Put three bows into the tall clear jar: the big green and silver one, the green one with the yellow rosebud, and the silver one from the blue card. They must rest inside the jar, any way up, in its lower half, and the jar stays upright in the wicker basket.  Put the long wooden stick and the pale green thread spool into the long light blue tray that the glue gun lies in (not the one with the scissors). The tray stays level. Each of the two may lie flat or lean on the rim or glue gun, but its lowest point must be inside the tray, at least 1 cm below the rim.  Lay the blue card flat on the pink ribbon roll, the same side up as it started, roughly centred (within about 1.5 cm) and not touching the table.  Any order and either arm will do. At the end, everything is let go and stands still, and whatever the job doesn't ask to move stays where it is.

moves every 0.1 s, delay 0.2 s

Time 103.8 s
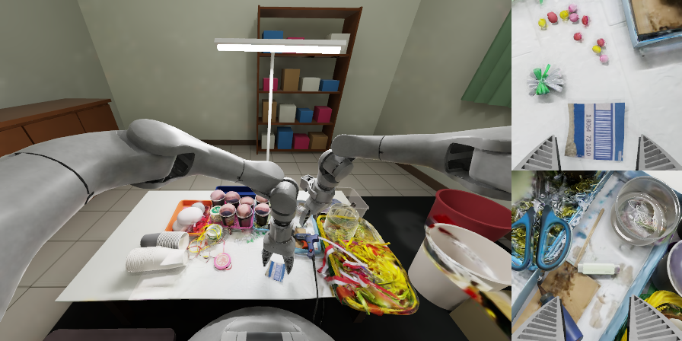C531 R559648390497597524588492546066e600543307 L519663344500600500595500467078e458526320 E500530

R500488498 L501498502
R500490498
R500491498
R500492498
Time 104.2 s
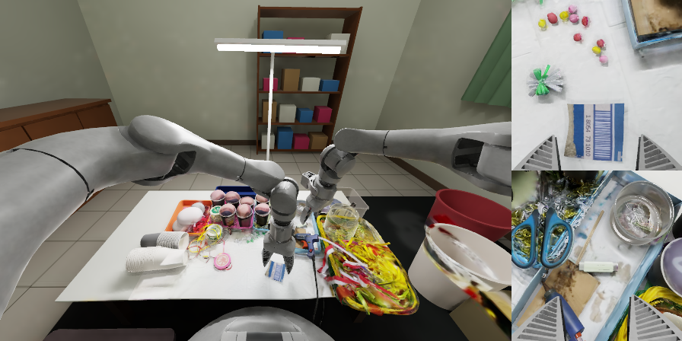C531 R559644390497597524588492546066e601541307 L519662344500600500595500468078e459525320 E500530

R500492498e502489500
R500493499e502488500
R497490503
R497493501
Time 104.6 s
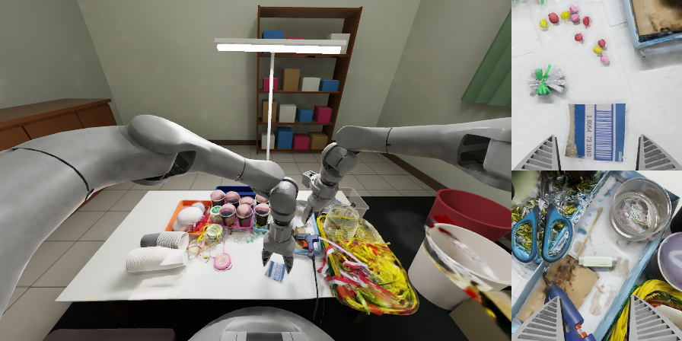C531 R560642388497597523588491546066e602539306 L519662344500600500595500468078e459524320 E500530

R498497500
hold
hold
hold
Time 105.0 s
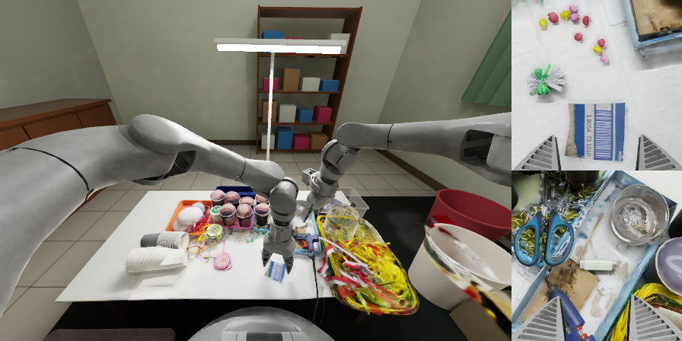C531 R559640389497597524588492546066e602537306 L519663344500600500595500468078e459524320 E500530

L500505502
L500509503
L498510503
L497508503
L498507502
L499507501
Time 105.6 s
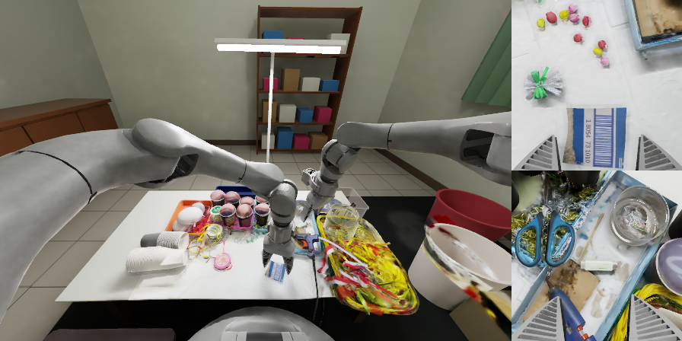C531 R558640389496597524588492546066e602537307 L519665345501600500595499468078e460526320 E500530

L498507500
L498505500
L498503501
L498503502
